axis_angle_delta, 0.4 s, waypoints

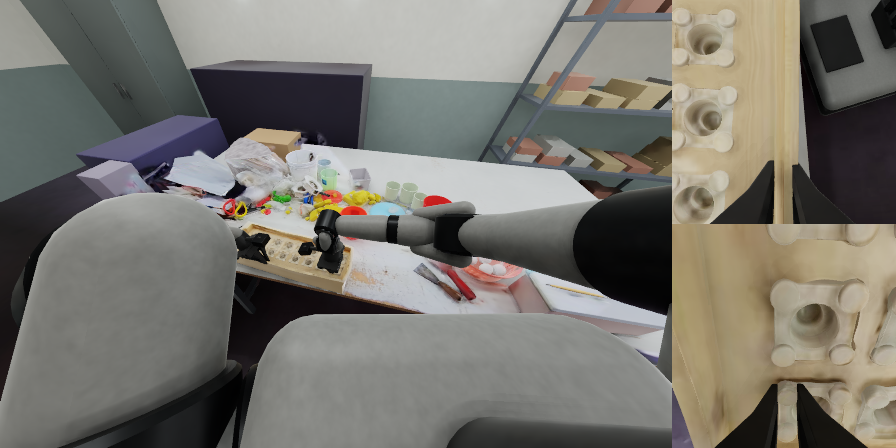R 412 70 71, 0 0 -100, 96 -29 0, 10. L 443 309 82, -18 -54 -82, -95 30 1, 9. Base. Camera 63 58 664, 70 -1 -72, -1 -100 0

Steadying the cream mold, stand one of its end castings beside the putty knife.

right position: -0.2 0.0 6.7; rotation: 0.96 0.00 0.27 0.8; gripper: 0.0
left position: 0.0 0.0 0.0; gripper: 0.0
base: 0.0 0.0 0.0
